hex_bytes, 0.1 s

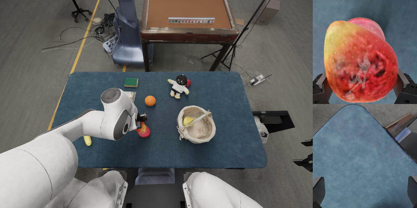R 549 525 25, 0 100 0, -69 -1 -73, 85. L -113 699 195, 14 99 -2, -97 13 -20, 60. Camera 848, -1 91 41, 100 1 0

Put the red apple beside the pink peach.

8008008008008008000047B393385B84B84082AC3E
